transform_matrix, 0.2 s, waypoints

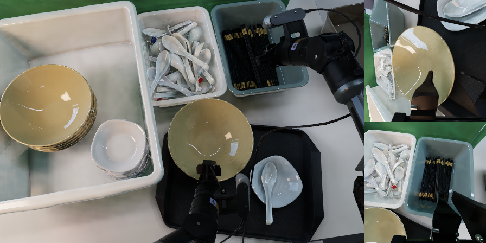R 509 -266 170, 53 9 -84, 17 -98 1, 27. L 235 -76 77, 56 -30 -77, -80 4 -60, 55. Camera 132 18 793, 34 -5 -94, -13 -99 0
right matrix: 0.828 0.175 0.533 0.509 0.151 -0.985 0.088 -0.266 0.540 0.007 -0.842 0.170; gripper: 0.027
left matrix: -0.206 -0.803 0.560 0.235 -0.954 0.038 -0.296 -0.076 0.217 -0.595 -0.774 0.077; gripper: 0.055

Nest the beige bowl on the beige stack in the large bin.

right matrix: 0.827 0.175 0.534 0.509 0.151 -0.985 0.087 -0.266 0.541 0.009 -0.841 0.170; gripper: 0.028
left matrix: -0.222 -0.801 0.556 0.234 -0.955 0.062 -0.291 -0.075 0.199 -0.596 -0.778 0.069; gripper: 0.015
